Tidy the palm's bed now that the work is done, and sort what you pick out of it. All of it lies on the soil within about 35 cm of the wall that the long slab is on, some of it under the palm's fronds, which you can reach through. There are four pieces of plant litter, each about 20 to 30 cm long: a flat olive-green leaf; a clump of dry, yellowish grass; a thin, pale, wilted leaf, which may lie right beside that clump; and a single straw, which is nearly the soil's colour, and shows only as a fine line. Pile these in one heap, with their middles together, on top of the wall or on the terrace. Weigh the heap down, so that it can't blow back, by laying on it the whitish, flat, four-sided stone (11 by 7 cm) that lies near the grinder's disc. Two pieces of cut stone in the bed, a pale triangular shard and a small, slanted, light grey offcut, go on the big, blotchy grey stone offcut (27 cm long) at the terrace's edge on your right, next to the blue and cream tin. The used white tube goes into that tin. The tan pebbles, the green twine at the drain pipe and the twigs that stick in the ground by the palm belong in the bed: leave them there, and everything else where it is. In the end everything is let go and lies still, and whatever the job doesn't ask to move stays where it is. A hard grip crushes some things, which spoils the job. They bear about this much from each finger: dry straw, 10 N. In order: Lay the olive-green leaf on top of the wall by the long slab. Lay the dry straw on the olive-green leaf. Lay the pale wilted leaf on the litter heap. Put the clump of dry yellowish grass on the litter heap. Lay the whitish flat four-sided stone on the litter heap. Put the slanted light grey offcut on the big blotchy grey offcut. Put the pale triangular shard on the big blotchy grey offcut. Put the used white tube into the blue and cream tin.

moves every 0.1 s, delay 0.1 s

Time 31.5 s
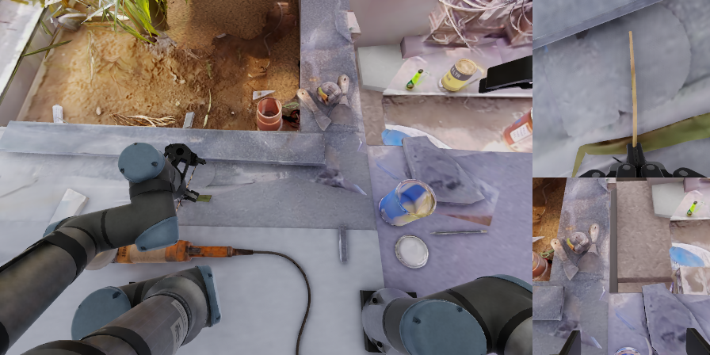C569 R593589322500588548600502497088 L435690309493599512593511465002

L500502499
hold
hold
hold
hold
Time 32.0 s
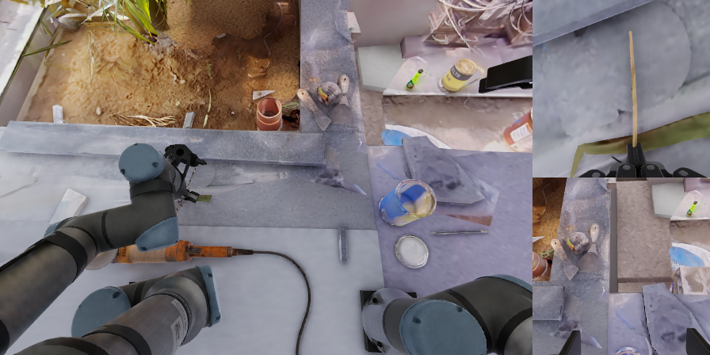C569 R593589322500588548600502497088 L435690309493599511593511465002

hold
hold
L500499500500500500522
L500499500500500500521
L500499500500500500522
